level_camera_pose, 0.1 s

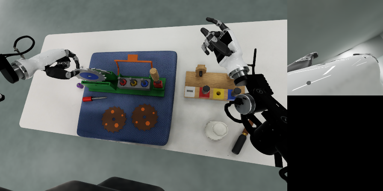R 89 446 321, -58 -58 57, 33 47 82, 65, tips -35 100 226, -27 181 202, -40 120 159, -60 125 150, -80 130 142. L -320 474 226, 64 76 -10, 6 7 100, 3, tips 36 135 218, 33 155 206, 41 123 159, 61 128 151, 82 135 145. Camera 745, -20 95 25, 98 20 0
R522611330442442557533547582065t500500500i500500500m500500500r500500500l500500500 L420619307564576490506507600003t500500500i500500500m500500500r500500500l500500500

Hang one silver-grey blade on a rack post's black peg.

R521612328438444555531547583056t500502500i499498501 L422616307568572490504510599000
